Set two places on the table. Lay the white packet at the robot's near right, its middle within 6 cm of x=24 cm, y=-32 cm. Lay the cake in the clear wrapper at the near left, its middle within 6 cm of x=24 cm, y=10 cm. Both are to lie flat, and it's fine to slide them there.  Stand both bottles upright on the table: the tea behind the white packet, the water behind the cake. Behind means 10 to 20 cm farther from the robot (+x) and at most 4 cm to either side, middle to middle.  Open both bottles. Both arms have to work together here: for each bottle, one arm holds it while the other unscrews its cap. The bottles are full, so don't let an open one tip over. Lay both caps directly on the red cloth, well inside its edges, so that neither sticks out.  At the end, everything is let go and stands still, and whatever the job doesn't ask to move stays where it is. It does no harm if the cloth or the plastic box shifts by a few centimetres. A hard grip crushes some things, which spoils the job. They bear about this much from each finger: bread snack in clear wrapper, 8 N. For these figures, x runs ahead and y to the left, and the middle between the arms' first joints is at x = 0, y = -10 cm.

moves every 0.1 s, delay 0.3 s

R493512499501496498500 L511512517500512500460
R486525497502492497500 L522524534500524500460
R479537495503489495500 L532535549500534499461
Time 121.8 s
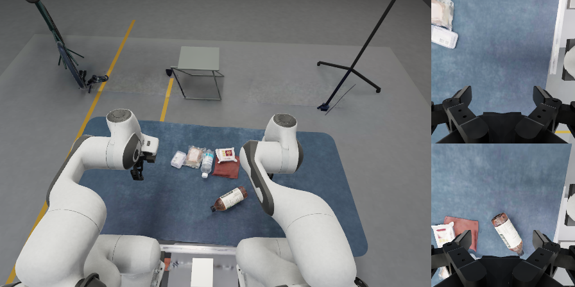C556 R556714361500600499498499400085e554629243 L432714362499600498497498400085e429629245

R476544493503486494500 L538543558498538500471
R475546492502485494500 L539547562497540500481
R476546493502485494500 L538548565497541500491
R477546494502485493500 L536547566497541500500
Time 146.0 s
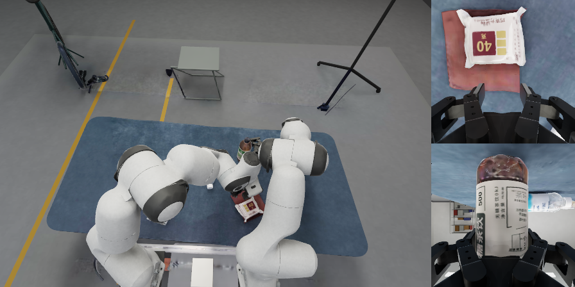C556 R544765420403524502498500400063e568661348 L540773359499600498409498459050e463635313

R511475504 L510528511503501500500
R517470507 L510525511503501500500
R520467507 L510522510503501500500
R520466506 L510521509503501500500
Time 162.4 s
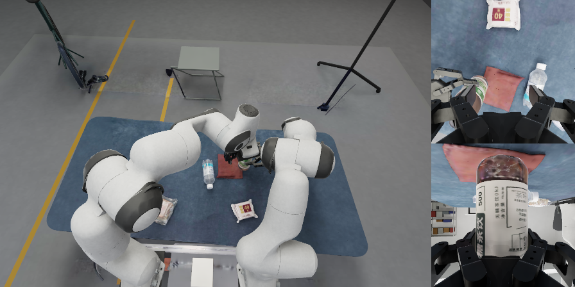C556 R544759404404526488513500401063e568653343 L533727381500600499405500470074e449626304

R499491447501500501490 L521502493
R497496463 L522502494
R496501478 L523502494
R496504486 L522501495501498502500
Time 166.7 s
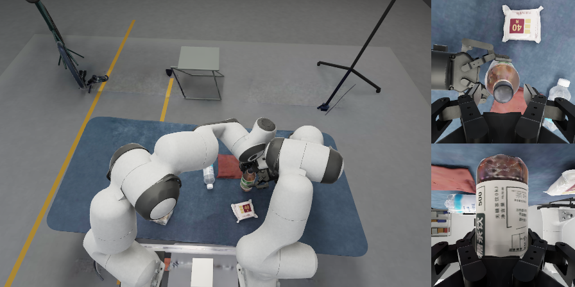C556 R546765376404526486515500401063e569646337 L550740376499600497404499471060e459633313

R496503497 L498499500502500500470
R496503496 L498499501502500500473
R496503497 L498499501502500500473
R496503497 L498499501502500500473
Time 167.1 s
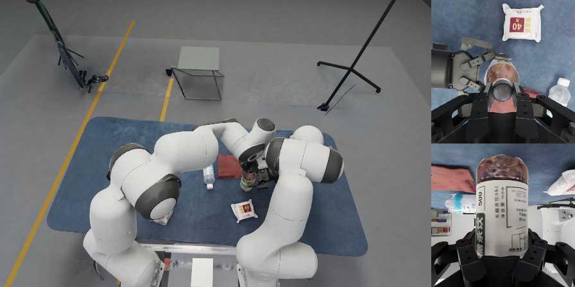C556 R546765376404525486515500401063e570647337 L549740376499600498405499470027e458633313

R496503496
R496503497
R496503497
R496503497
R496503496 L498499501501492499490
R496503496 L499499501500484500490
R496503496 L499499501500469500490
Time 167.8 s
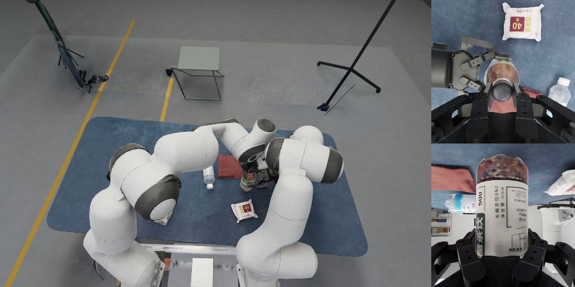C556 R546765376404525486515500401063e570647337 L549740376499600499405499470027e458633313

R497503497 L499499501500456500490
R498504497 L500499501500441499490
R498503497 L500499501499430499490
R499503496 L500499500499426498490
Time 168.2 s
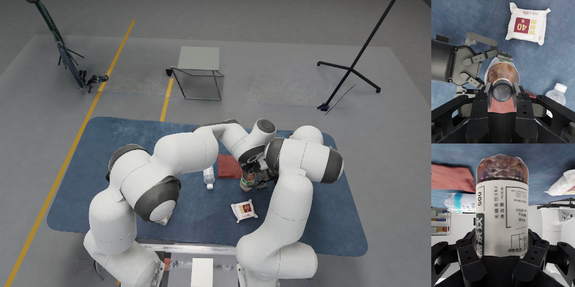C556 R545765376404525485515501401063e569647337 L549740376499600500411499454027e459632312

R499503496 L500499500498444498490
R499503496 L500499500498443498490
R499503496 L500499500498436498490
R499503496 L500499500498429498490
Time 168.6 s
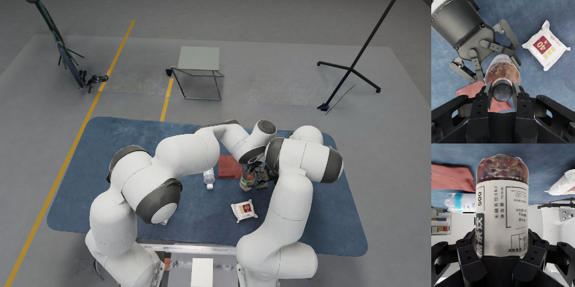C556 R545765376404525486515501401063e569647337 L549740377499600501458501409027e460632310

R499503496 L500499500498445498490
R499503496 L500501499498443499490
R499503496 L500502499498436499490
R499503496 L500497499498450499490
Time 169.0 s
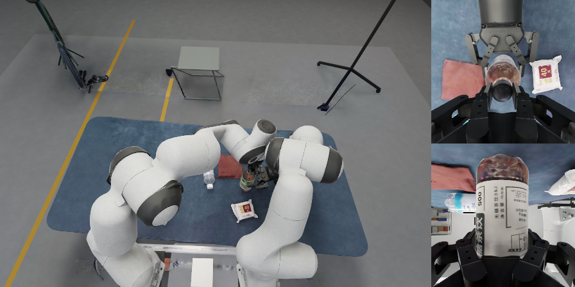C556 R545765376404525486515501401063e569647337 L549740377499600502512502401027e460632309

R499503496 L500493499497469499490
R499503496 L500482499497485499490
R499503496 L500471499497492499490
R499503496 L500474499497496499490
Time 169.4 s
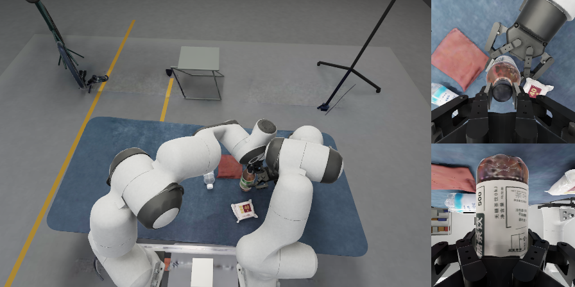C556 R545765376404525486515501401063e570647337 L549739377499600503566502425027e460632308

R499503496 L500481498496498500490
R499503496 L501490495495499500490
R499503496 L502498493495499501490
R499503496 L503500493495499501490
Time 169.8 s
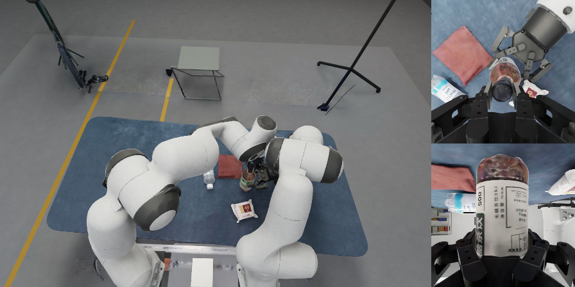C556 R545765376404525486515501401063e570647337 L548734378501600504573502431027e459630306

R499503496 L503501493495499501490
R499503496 L504501493495499501490
R499503496 L504501493495499501490
R499503496 L504500493495499501490
R499503496 L504500493495499501490
R499503496 L504500493495500501490
R499503496 L504500493495500501490
R499503496 L504500493495500500490
R499503496 L504500494495500500490
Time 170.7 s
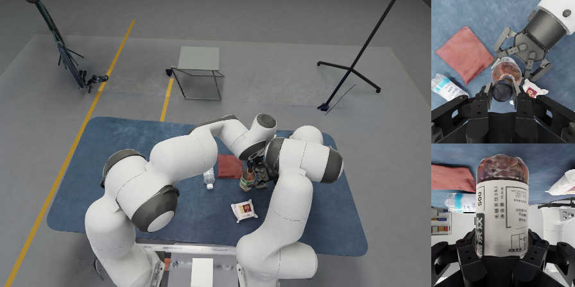C556 R545765376404525486515501401063e570647337 L548731378501600504573502432027e458630306

R499503496 L504500494495500500490
R499503496 L504500494495500500490
R499503496 L504500494495500500490
R499503496 L504500494495500500490
R499503496 L504500495496500501490
R499503496 L504500497497501501490
R499503496 L504501499
R499503496 L504502499
R499503496 L504503500
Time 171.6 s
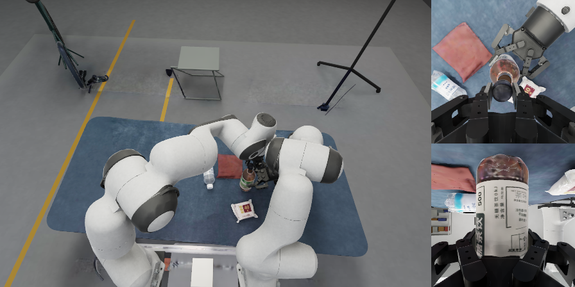C556 R545765376404525486515501401063e570647337 L548731377500600502574501433027e458630306

R499503496 L504503500
R499503496 L504503500
R499503496 L492502514499515500490
R499503496 L480500528499529500490
R500502498499500499522 L470505539499538500490
R500500500499500499522 L464509545499543500490
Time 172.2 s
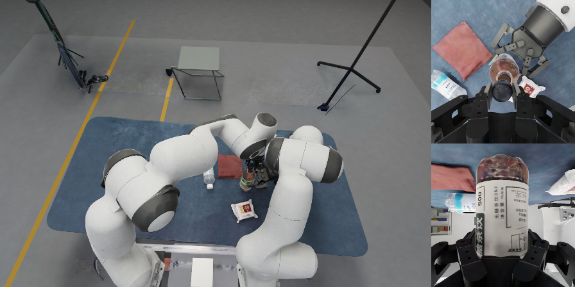C556 R545765376404525486515501401063e570647337 L548731377500600501573501432027e458630306

R502500500499500499522 L468524540499545500490
R505499501499500499516 L474537534499546500490
R514495503500500499507 L483551527499546499490
R523492506 L487560524500547498490
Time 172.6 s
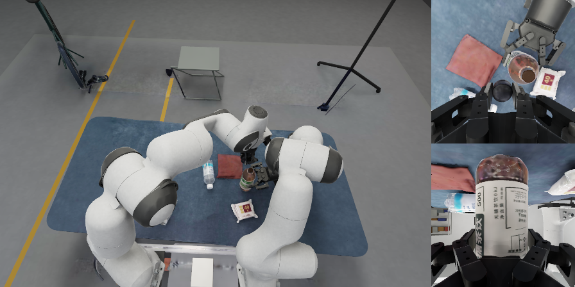C556 R545765376404524486515500401069e570647337 L541731385500600501549501413027e457630308

R536488508 L488564522501547498490
R547485508 L486565522501548498490
R555478508 L484564523502548499490
R559473508 L484562524502548499490
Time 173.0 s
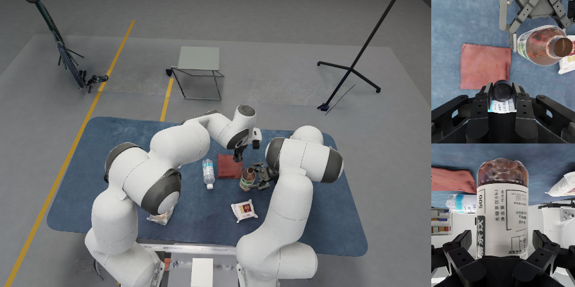C556 R547765377404525487514501401085e571647337 L533745395499600498498498400027e458634316

R550473506497498499500 L486563522503543499490
R539476505497498499500 L489565520502539498490
R526481503496497499500 L496554514502526498490
R517486501496497499500 L501544510502516498490
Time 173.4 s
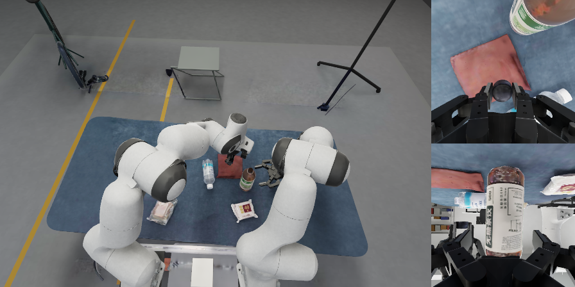C556 R561761379404525488513503401085e575648337 L527764401499600497453497412027e460641325

R511490499496497499500 L505529508503508498490
R508492497496498499500 L507519507503505498490
R508493496496498499500 L506511507503503498490
R508493496496498499500 L505509507503503498490
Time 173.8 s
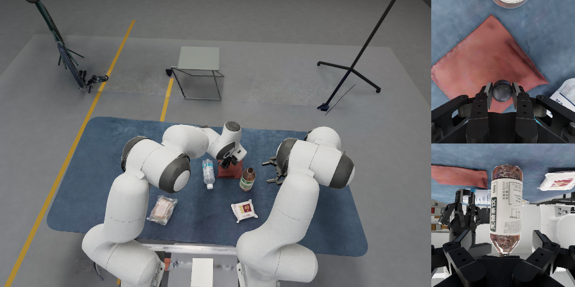C556 R567756381404525488513503401085e578648336 L524780404498600497433497426027e461648333

R508493497497498499500 L505507507503503499490
R508493497497498499500 L504506506503502499490
R508493497497498498500 L504505506502502499490
R508492497497498499500 L504504506502502498490
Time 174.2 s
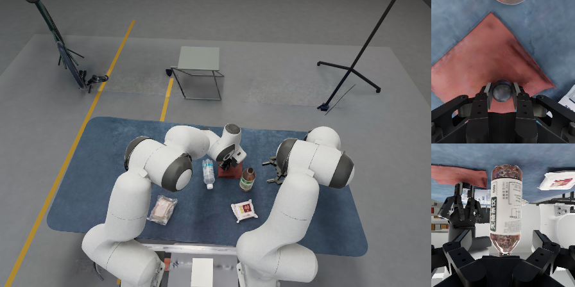C556 R567756381404524487514503401085e578649336 L524783404499600497432497427027e462650335

R508492497497498499500 L504503506503502498517
R508492497497498499500 L504503505503502499517
R508493497497498498500 L503503505502502499517
R508493497497498498500 L503503505502502499509
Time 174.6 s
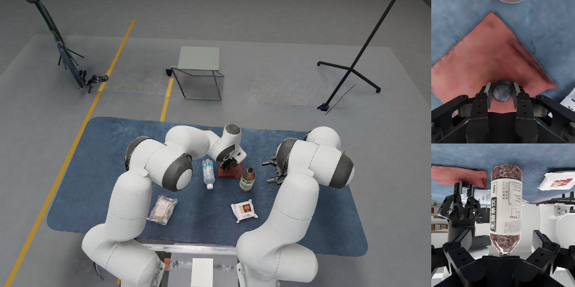C556 R568757381404524487514503401085e578649336 L524784404499600497431497427027e462651335

R507493498497499499500 L503503504502502499500
R505494498 L503503504502502499500
R505494498 L503502504502502499500
R505495498 L503502504502502499500
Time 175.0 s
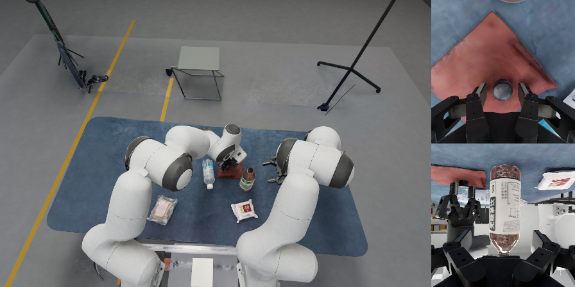C556 R568756381404525486515502401085e578649336 L525784404499600497431497427044e462651335

R505495498 L503502504502502499500
R505495498 L503502504502502499500
R505495498 L503502504502502499500
R504496498 L503488504
R503497499 L502473503
R501498499 L483464494506513500540
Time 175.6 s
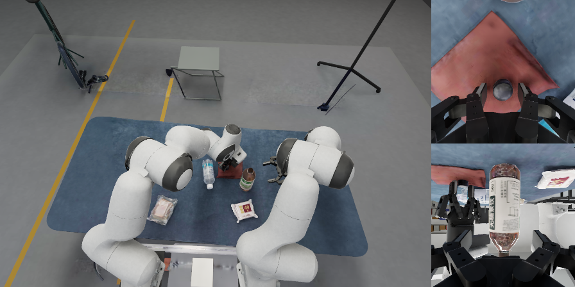C556 R568756380404524486515501401085e578649336 L525784405499600498431498428044e462651335

L463459484510526502540
L445458472513536505537
L434458462515540507528
L434462459514538508519
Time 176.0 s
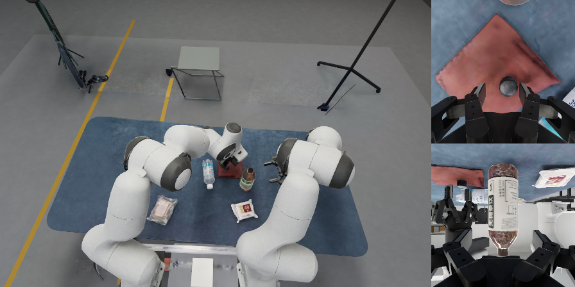C556 R570755380404525485515500401085e578649336 L526780406500600502426501433052e461649334

L438464458512535508510
L449471465509527507500
L459477472507520506500
L472484480505512503500
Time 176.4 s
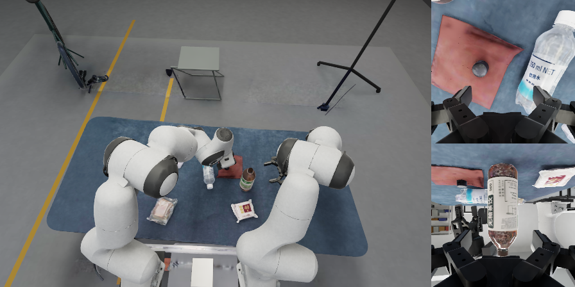C556 R570755380404525485515499401085e578649336 L512770402498599517406503467085e453637324

L482490486503506501500
L488494491502503500500
L490496494
L491497495
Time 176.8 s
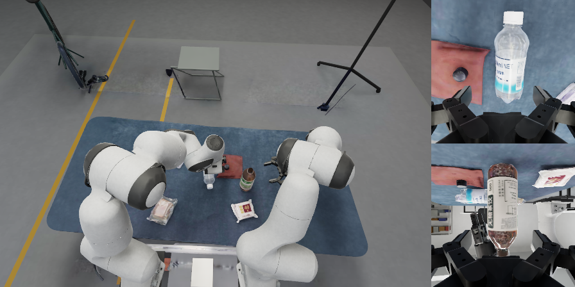C556 R570755380404524485515499401085e578649336 L502765396497597524401500487085e447630315

L490497496
L490497496
L490497496
L491496496
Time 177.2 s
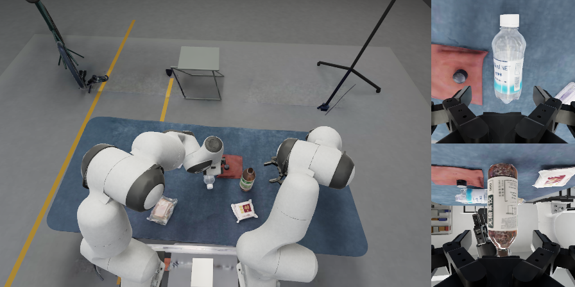C556 R570755380404525485515499401085e578649336 L502764395497597525401500489085e447629313

L491496496
L492496496
L493496496
L494497497
L495497497
L496498498
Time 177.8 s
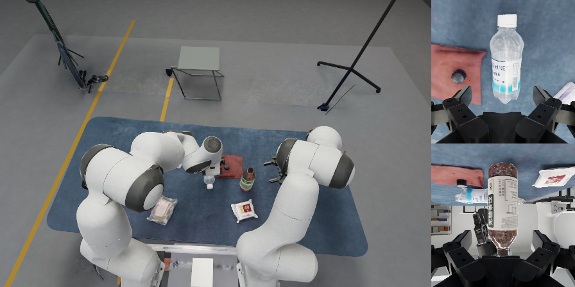C556 R570755380404525485515499401085e578648336 L501764395497597525401500489085e446629313

L497498498
L497499498
L497499498
L497499499
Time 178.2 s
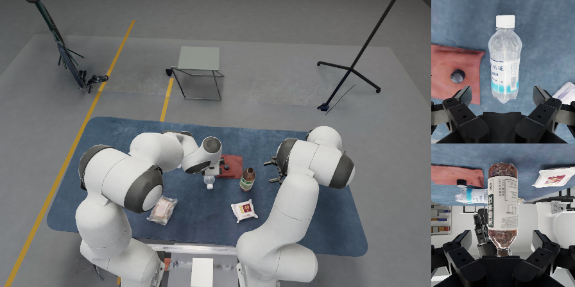C556 R570755380404525485515499401085e578648336 L500764394497597525401500489085e446629312

L497498499
L497498499
L497498499
L497498499
L497498499
L497499499
L498499498
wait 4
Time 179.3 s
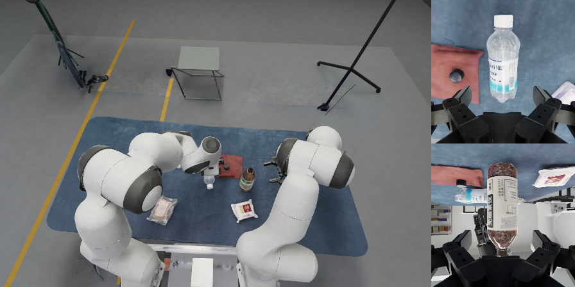C556 R569755380404525485515499401085e578648336 L499763394497597525401500489085e446628312

hold
L500518499
L499536499
L499549499
L502558499
L505553500498497500500
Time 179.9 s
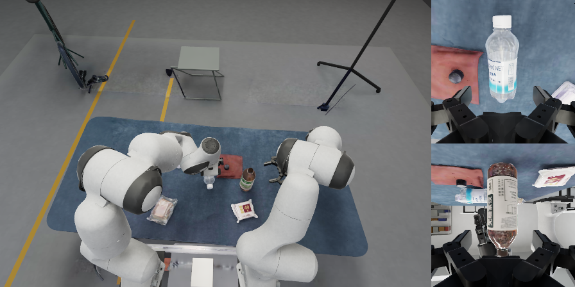C556 R569755380404525485515499401085e578648336 L499764394497596526400500490085e446629312

L507544504499497500500
L509530508
L509520510
L508512510
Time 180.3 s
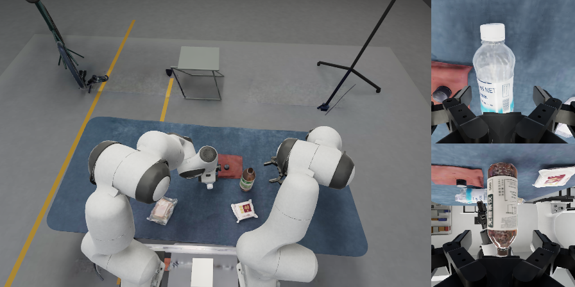C556 R569755380404525485515499401085e578648336 L497777392497597525400500491085e449633319

L506508509
L505507508500498500460
L505507508500498500460
L505507507500498500460
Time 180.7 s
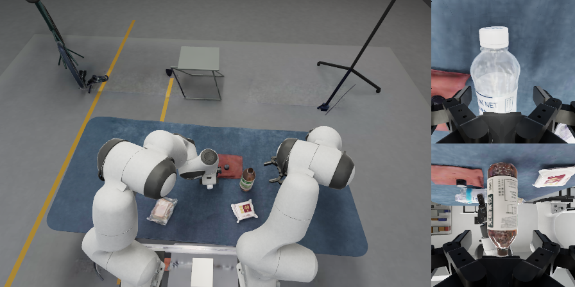C556 R569755380404525485515499401085e578648336 L498782392497597525400500491085e452636323

L505507507500498500460
L504507506500498500469
L503508506500498500478
L503508506500498500479
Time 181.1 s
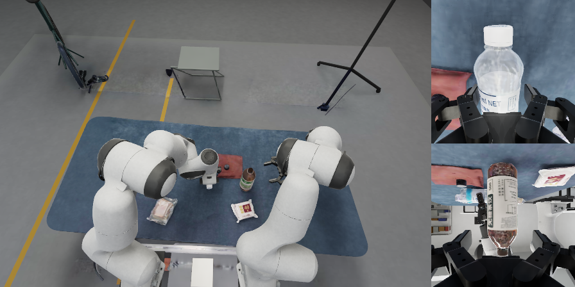C556 R569755380404525485515499401085e578648336 L498782392497597525400500491061e452636323

L503508506500498500479
L503508506
L503508506
L503508506
L503508506
L503508506
L503508506
L503508506
L503508506
L503508506
L503508506
L503508506
L503508506
L502493505499497499490
L501479505499496498490
L496465504497492491490
L490452502495489486490
L481450499494487483490
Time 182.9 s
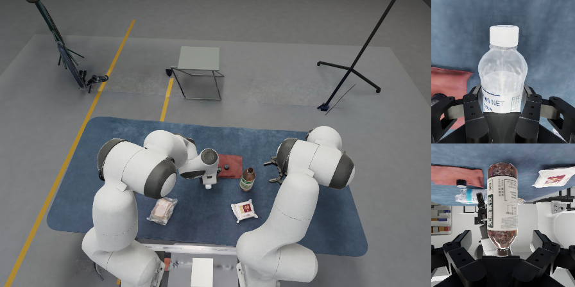C556 R569755380404525485515499401085e578648336 L498782392498597525400501490051e451636322

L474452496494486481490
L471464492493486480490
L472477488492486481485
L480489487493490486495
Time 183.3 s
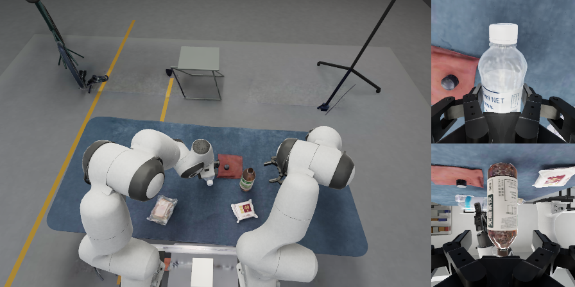C556 R569755380404525485515499401085e578648336 L497771394509598519403513479048e444631318

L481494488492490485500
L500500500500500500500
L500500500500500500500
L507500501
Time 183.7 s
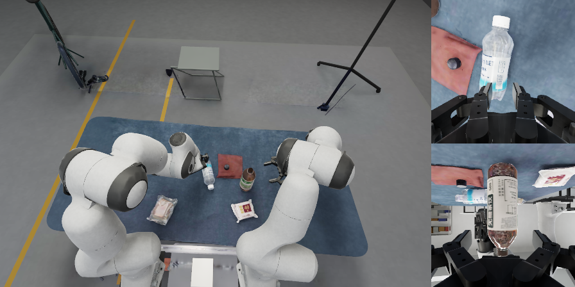C556 R569755380404525485515499401085e578648336 L488764393524596516411528464030e437627311

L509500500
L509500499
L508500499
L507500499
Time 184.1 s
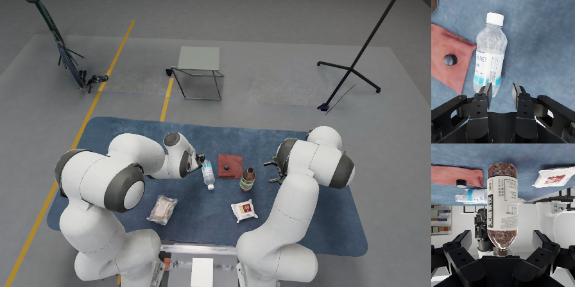C556 R569755380404525485515499401085e578648336 L485763393525596516411529464030e435626310

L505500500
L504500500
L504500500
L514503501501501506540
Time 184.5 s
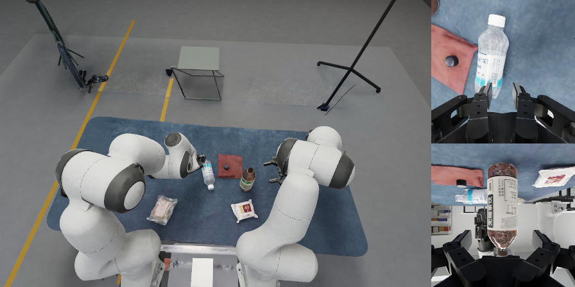C556 R569755380404525485515499401085e578648336 L486763393525596516411529464030e436626310

L521506501503503511540
L523506500503503511540
L531507501504504513540
L533509503504505515533
L533512505504506518524
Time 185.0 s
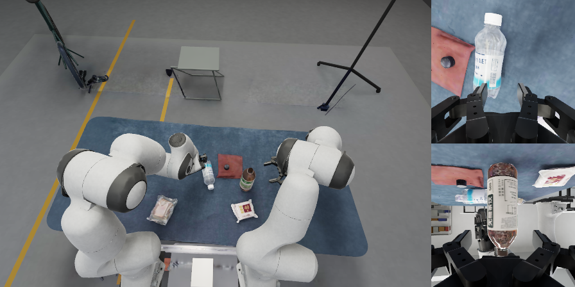C556 R569755380404525485515499401085e578648336 L487764393518597517408523467047e437626310

L533514507503506520514
L523519509502503515505
L514524511500500510500
L504533511499498505500
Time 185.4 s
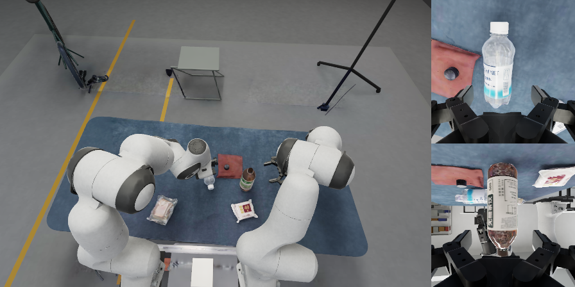C556 R569755380404525485515499401085e578648336 L494765391507597523404513475080e441627310

L497539511498497503500
L497541510499497502500
L501540509
L505535508
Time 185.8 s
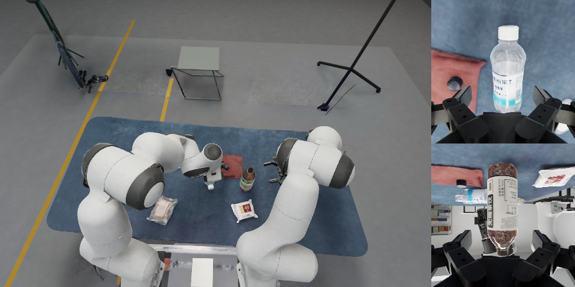C556 R569755380404525485515499401085e578648336 L501769390497597526402502480085e447630314

L507530508
L507521509
L506515510
L505510510
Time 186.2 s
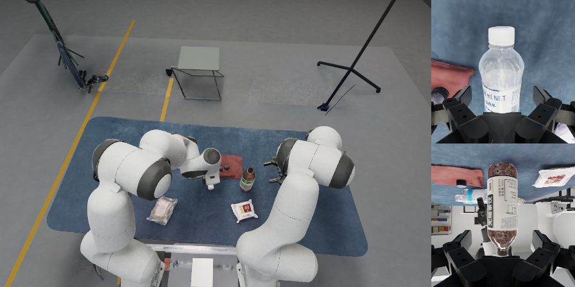C556 R569755380404525485515499401085e578648336 L499780390495597525402500479085e450635322

L504507509
L504506509
L504505508
L504505508
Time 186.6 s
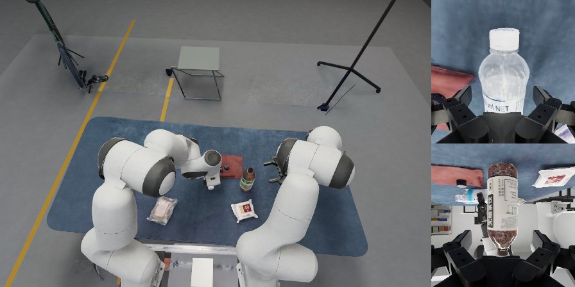C556 R569755380404525485515499401085e578648336 L499783391495597524402500479085e452637324

L504506507
L503506507
L503506507
L503506507
L503506507
L503506507
L503506506
L503505504
L502503502
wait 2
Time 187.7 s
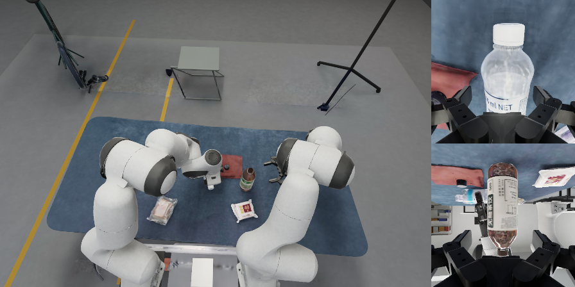C556 R569755380404525485515499401085e578648336 L500784392495597525403501478085e452638325

hold
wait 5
L495499501500501501491
L490498502500502502491
L490498502500502502460
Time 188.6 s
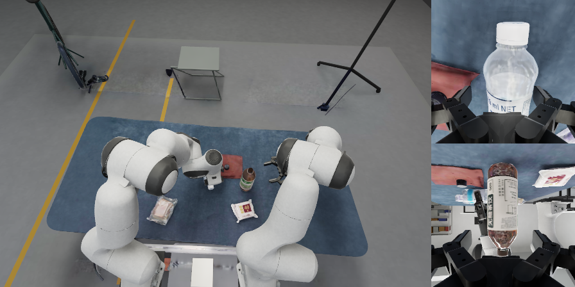C556 R569755380404525485515499401085e578648336 L500785393495597525403501477085e453638326

L492498501500502501460
L495498500499502501460
L496498499499502501468
L497498499499502501478
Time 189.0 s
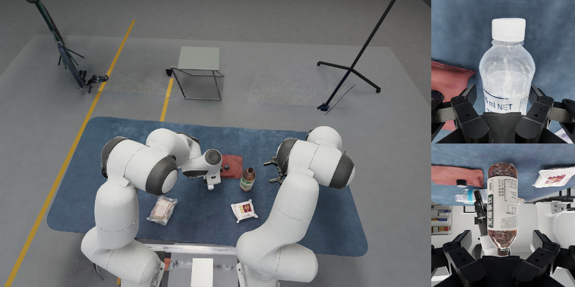C556 R569755380404525485515499401085e578648336 L499785393494597525403500478067e453638326

L497498499499501501479
L497498499499501501479
L497498498499501501479
L497498499
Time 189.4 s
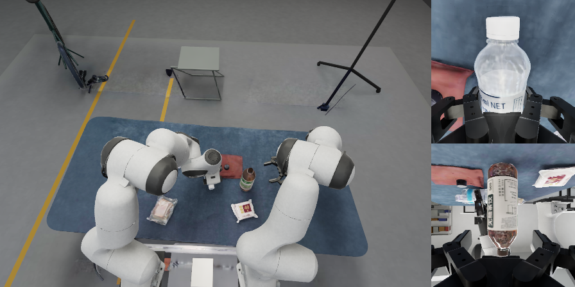C556 R569755380404525485515499401085e578648336 L499785393494597525402500478051e453638326

L497498499
L497498499
L497498499
L497498499
L497498499
L497498499
L497498498
L497498499
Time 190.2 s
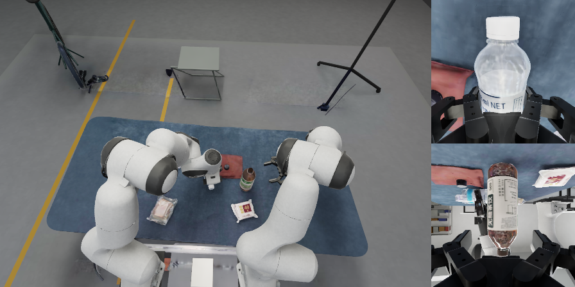C556 R569755380404525485515499401085e578648336 L499785393494597525402500478051e452638326

L498498499
L498498498
L498498498
L498498498
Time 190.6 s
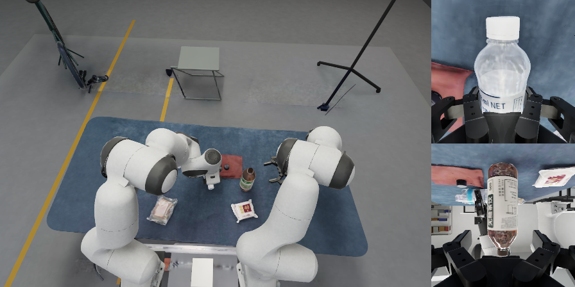C556 R569755380404525485515499401085e578648336 L498785393494597525402499479051e452638326

L498498498
L498498498
L499498498
L499498498
L499498498
L500498499
L500498499
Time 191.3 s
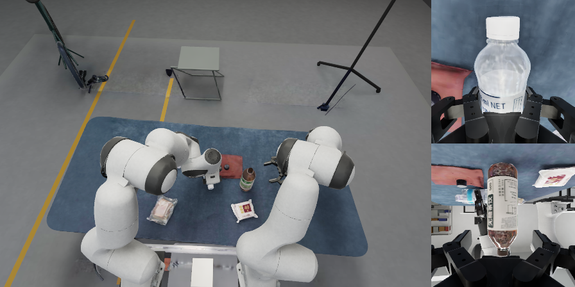C556 R569755380404525485515499401085e578648336 L498785393493597524402499479051e452638326

L500498499
L500498499
L500498499
L501498499
L501498499
L502498500
L502498500
L502498501
L502498501
